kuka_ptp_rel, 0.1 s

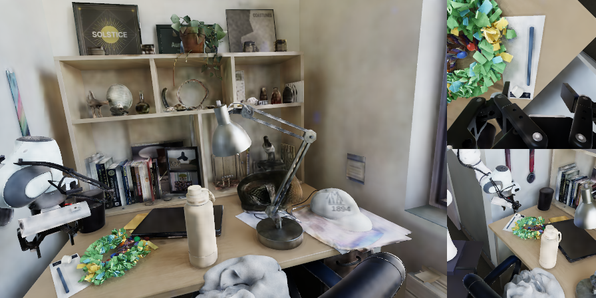R joints -28 5 67 -151 13 165 -45, 359 319 119, 6 24 -97, -94 35 3, 73. Camera 59 -393 489, 89 42 -19, 42 -91 -7

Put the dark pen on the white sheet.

PTP_REL {A1 3.19, A2 -3.35, A3 -3.33, A4 -0.02, A5 3.64, A6 -2.93, A7 -2.62}
GRIP(87.4)
